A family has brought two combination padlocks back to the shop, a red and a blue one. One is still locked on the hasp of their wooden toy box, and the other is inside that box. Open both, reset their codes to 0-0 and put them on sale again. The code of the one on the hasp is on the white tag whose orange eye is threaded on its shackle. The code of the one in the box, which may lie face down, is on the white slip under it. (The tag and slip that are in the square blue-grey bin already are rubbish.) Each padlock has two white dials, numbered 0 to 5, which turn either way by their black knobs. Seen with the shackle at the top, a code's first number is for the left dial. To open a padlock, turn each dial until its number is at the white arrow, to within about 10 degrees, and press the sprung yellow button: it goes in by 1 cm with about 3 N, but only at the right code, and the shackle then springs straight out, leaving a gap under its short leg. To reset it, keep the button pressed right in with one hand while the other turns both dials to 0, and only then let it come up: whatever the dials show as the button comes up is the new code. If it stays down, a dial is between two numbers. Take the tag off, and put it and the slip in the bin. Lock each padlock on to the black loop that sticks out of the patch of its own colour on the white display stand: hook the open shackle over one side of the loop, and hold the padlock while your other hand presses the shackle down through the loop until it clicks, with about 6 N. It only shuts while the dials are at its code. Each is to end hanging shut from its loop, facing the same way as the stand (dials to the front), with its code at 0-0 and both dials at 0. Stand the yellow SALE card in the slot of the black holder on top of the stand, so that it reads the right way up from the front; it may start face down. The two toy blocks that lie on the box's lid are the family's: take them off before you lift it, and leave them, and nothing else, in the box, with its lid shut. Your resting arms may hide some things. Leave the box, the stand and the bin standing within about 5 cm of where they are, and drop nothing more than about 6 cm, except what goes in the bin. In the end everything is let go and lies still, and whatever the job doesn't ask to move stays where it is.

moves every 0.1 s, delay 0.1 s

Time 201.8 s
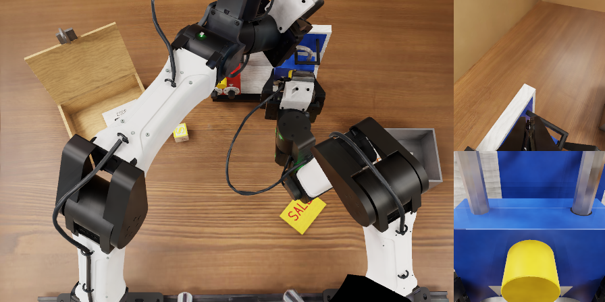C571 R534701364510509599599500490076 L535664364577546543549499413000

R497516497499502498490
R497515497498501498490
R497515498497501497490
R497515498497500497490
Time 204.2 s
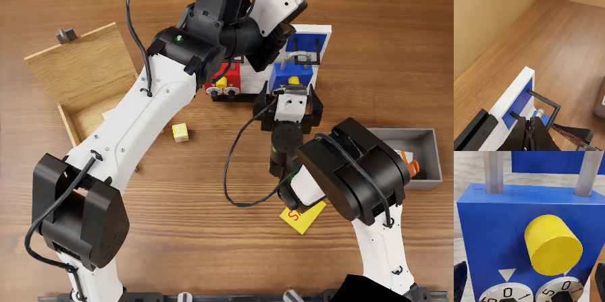C571 R532707359510511599599496490090 L525659358575550544551499414017

R501485467 L471506493497499509540
R504486473498501500500 L467502499500497510533
R507489476495501498500 L462503499500495513523
R507489479496500499500 L465501501501495512507
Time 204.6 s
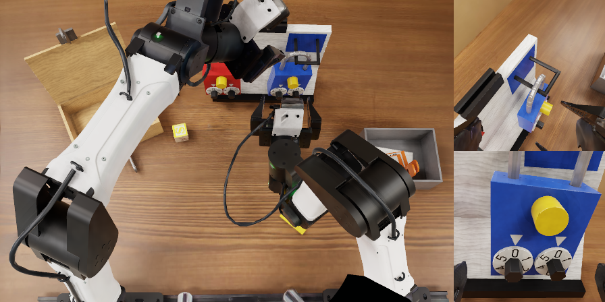C571 R531706350509517598599491493090 L515662353567563540552499415071

R505489483494499498500 L463501503502496513500
R506494484490498496500 L462505502501497514500
R504491486491497497500 L463505503501497514500
R501487489493496499500 L464508505500498513500
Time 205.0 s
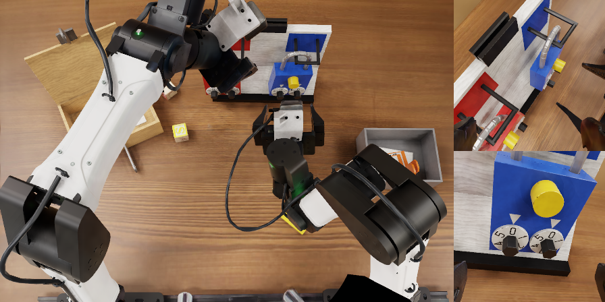C571 R532706347508528596598482497090 L503667351555574539555503417071

R501489491493495499500 L465511504499499513500
R500487494493495499500 L464515505498499513500
R498486496496497501500 L474511506499500510500
R499485498496497500500 L473514505497500511500
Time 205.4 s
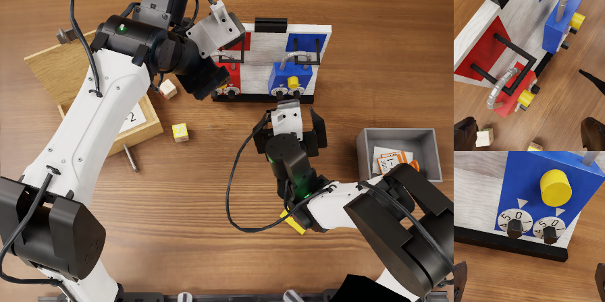C571 R531707343505541591597475506090 L491672349543583535555507417071

R500485497494497499500 L469519503495501512500
R501485496493496498500 L464524504494500514500
R500483498494496498500 L463530504493501514500
R500484498494496498500 L464534502492501514500
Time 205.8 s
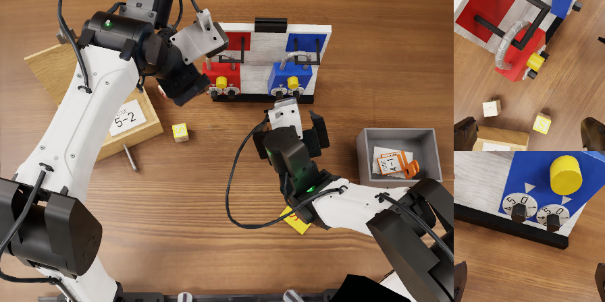C571 R531708341504552585595471513090 L482676347533590530554508416071

R500486498494495497500 L464536500491502514500
R500485500497497499500 L472532499491502511500
R499485500496496498500 L471536497489502511500
R500487498494496497500 L468540496488502511500
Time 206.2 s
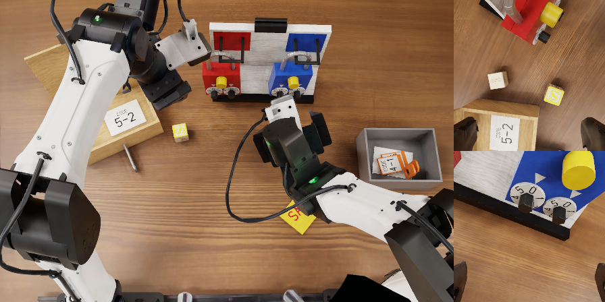C571 R531708339503562579592467522090 L473682346523595524551509415071

R501486498493496496500 L463543495487503512500
R500484500497497499500 L472536496489502509500
R500486500497497499500 L473537495489503509500
R501491498494497497500 L471539493488503509500
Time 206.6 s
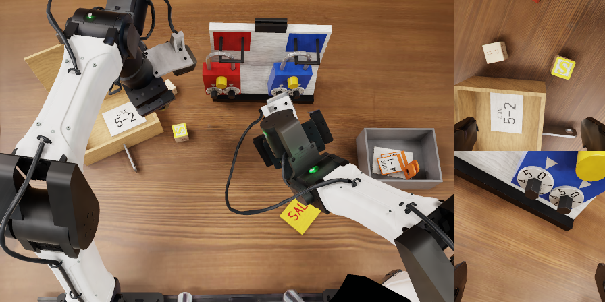C571 R531708337504570571588464530090 L464689345514598516549507413071

R502493497492496496500 L465545491485504511500
R500492500496497498500 L472539492487503509500
R501493498494497497500 L472536501489503507500
R502496494489496494500 L469532510491503507500
